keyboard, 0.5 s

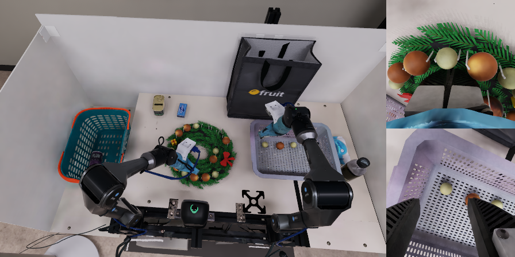R 336 826 465, 0 96 28, 94 -10 32, 56. L -10 942 360, 36 92 18, -78 19 59, 0. Camera 974, 1 86 51, 100 -1 0

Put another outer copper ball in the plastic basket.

R> a128 f30 w1 i1 q1 j1
